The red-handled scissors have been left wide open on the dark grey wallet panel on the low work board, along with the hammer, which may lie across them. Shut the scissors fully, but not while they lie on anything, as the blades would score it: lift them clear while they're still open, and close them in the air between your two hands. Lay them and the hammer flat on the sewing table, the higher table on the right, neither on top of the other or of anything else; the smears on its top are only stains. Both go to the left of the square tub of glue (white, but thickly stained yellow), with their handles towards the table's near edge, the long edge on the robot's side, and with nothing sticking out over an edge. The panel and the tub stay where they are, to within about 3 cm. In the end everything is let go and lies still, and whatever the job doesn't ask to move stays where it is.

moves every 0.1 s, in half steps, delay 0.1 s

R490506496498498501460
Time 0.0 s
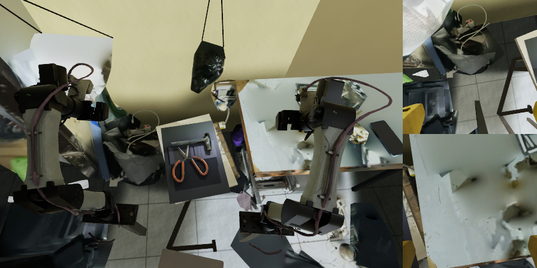C560 R584659358502587549600500496095 L408660367504589545600499494095

R478514489498498501460
R450534484494496500474
R422550478494492500495
R396564484493492503500
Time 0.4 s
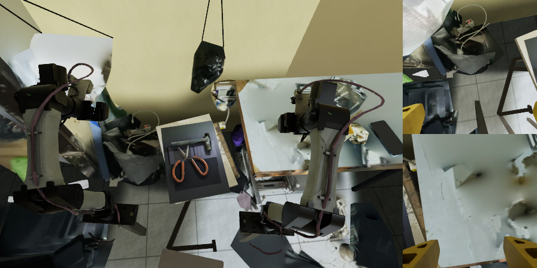C560 R579663357501589546600500499052 L408660367504589545600499494095

R387574492493494503500
R383582509493498503500
R383586520492500501500
R387586529494502502500
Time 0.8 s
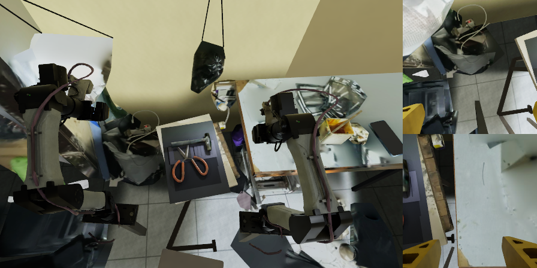C560 R559676354495592539599501511051 L408660367504589545600499494095

R389588535494504502500
R388592537494502502500
R384592539494500502500
R384596543494498502500
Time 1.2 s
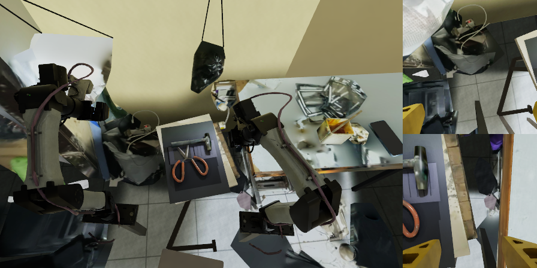C560 R539692357494595532599501517051 L408660367504589545600499494095

R385598545494498502500
R397594544494498502500
R408586544494496502500
R432556541
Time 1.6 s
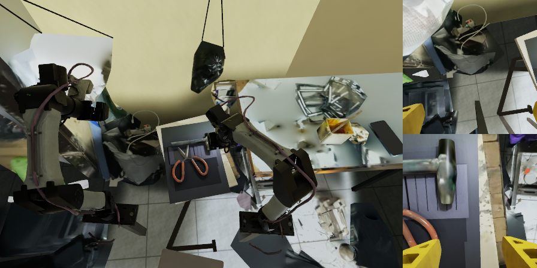C560 R522710362494597524598501521051 L408660367504589545600499494095

R448530536502498506500
R469506524503500507500
R478494515502500506500
R485494506
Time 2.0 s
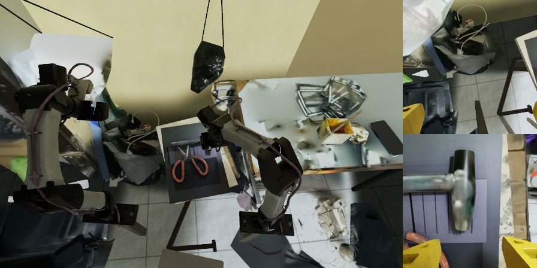C560 R516717367493597524598501522051 L408660367504589545600499494095

R490496502
R491498499
R493498499
R493498499
R493498499
R493498499
R493498499
R493498499
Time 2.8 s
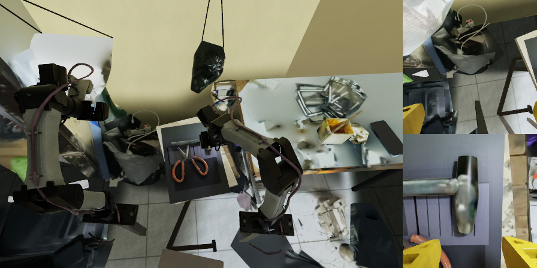C560 R515716368492596525598502522051 L408660367504589545600499494095

R495500498
R498500496
R500502496
hold
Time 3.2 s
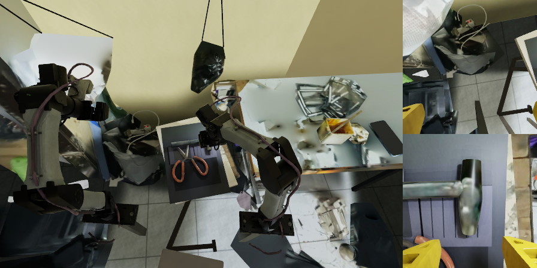C560 R514716368491596525598503522051 L408660367504589545600499494095

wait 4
R499514498499502498500
R498528501499504498500
R497552503500508496500
R499572507500510496500
R502576510502508495500
R503570514503506497500
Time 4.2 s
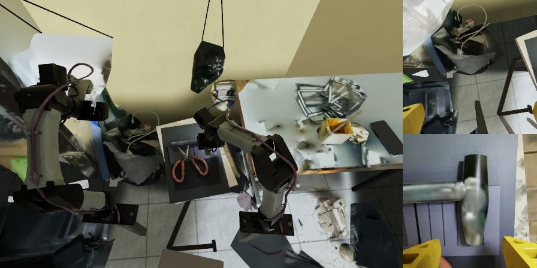C560 R513723368493597523598502519051 L408660367504589545600499494095

R504548516506504498500
R504532516506502500500
R506518510
R510514504
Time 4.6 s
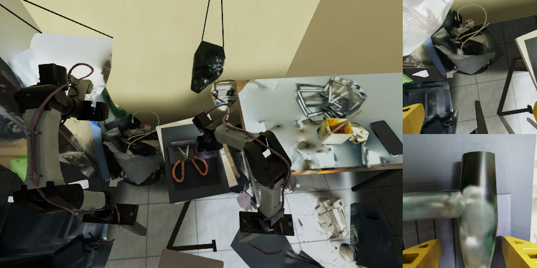C560 R512730370493597524598502518051 L408660367504589545600499494095

R513514501
R514514498
R514514498
R516514498
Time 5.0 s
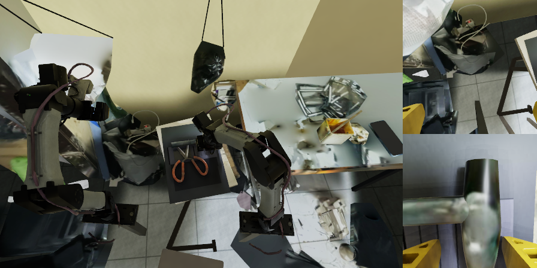C560 R511730370492596525598503518051 L408660367504589545600499494095

R516514498
R516514498
R516514498
R516514498
R514512498
R509506501
R504502500
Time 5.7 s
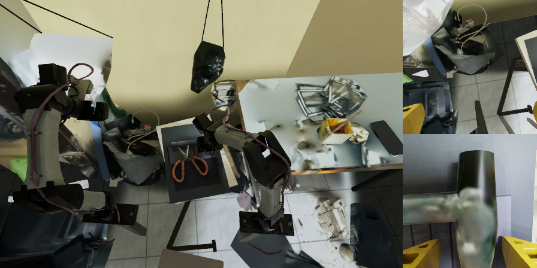C560 R513731370494597525598502518051 L408660367504589545600499494095

hold
hold
hold
R503500501500500500460
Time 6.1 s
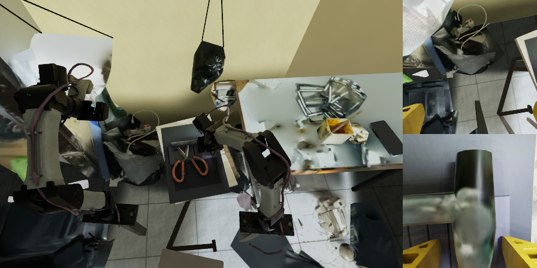C560 R513732370494597525598501518051 L408660367504589545600499494095

R503500501500500500460
R501500502500500500468
R498498501498500501476
R500498500498500501476
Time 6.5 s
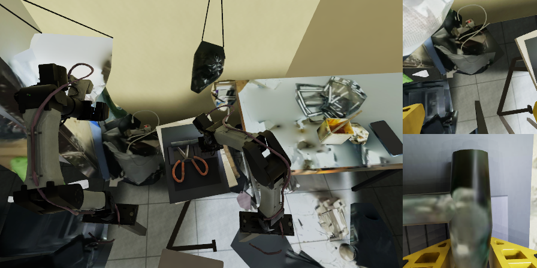C560 R513732370495597525598500518026 L408660367504589545600499494095

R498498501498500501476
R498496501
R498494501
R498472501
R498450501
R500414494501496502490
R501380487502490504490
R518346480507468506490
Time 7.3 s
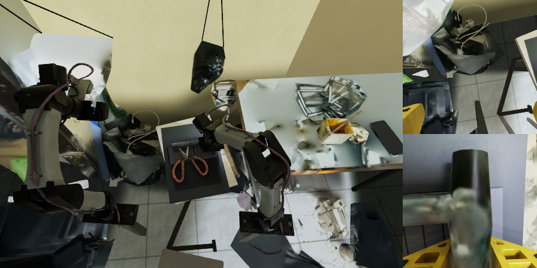C560 R515730368498598521598498518026 L408660367504589545600499494095

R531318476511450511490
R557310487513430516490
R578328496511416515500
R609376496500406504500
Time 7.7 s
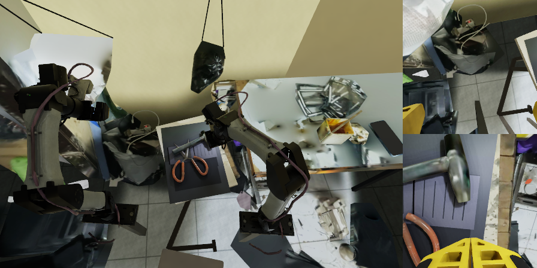C560 R522706367490596525593500538000 L408660367504589545600499494095

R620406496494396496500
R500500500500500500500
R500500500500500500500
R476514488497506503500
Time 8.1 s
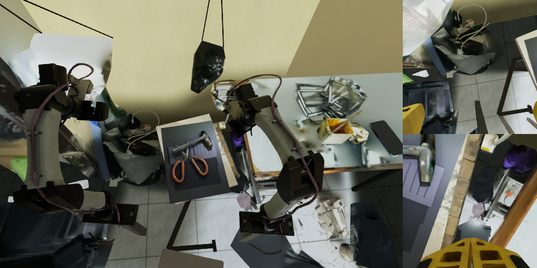C560 R537696370487596523581497558000 L408660367504589545600499494095

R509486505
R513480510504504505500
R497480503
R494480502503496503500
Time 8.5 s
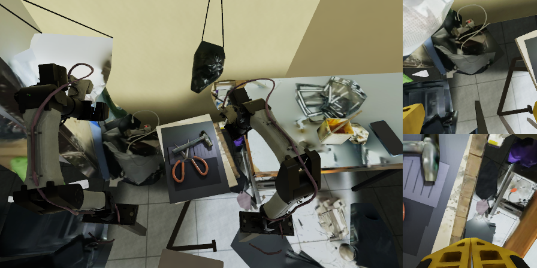C560 R537698369488597521583498556000 L408660367504589545600499494095

R493480503503496503500
R487482499504506505540
R480482498504514505540
R458488491504538505532
R439494484505560507507
